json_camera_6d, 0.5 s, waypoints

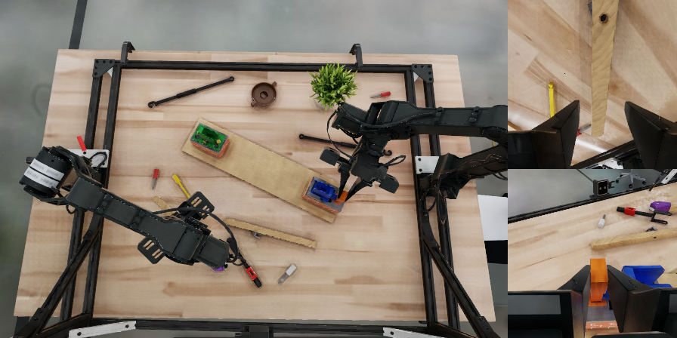R 219 64 810, -38 87 32, -90 -43 11, 14. L -199 132 837, -28 -1 96, -72 66 -20, 41. Camera 913, 0 -23 -97
{"right": {"position": [0.219, 0.064, 0.810], "rotation": [-0.232, 0.240, -0.943, -0.895, -0.432, 0.110], "gripper": 0.014}, "left": {"position": [-0.199, 0.132, 0.837], "rotation": [0.637, 0.747, 0.189, -0.719, 0.664, -0.203], "gripper": 0.041}}

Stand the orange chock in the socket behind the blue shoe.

{"right": {"position": [0.219, 0.064, 0.814], "rotation": [-0.233, 0.239, -0.943, -0.895, -0.433, 0.111], "gripper": 0.000}, "left": {"position": [-0.199, 0.132, 0.837], "rotation": [0.637, 0.747, 0.190, -0.719, 0.665, -0.203], "gripper": 0.042}}
